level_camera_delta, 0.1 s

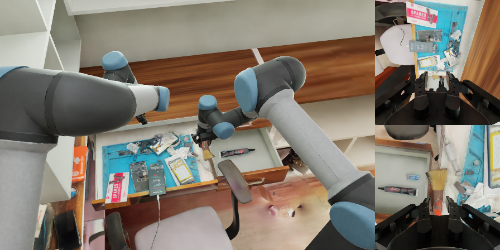R 83 1212 903, 0 100 1, -96 0 -28, 34. L -174 899 800, 20 98 6, -27 0 96, 42. Camera 1431, 0 77 64, 100 0 0

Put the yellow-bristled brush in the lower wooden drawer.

R502511497499500500500 L500500500500500500501
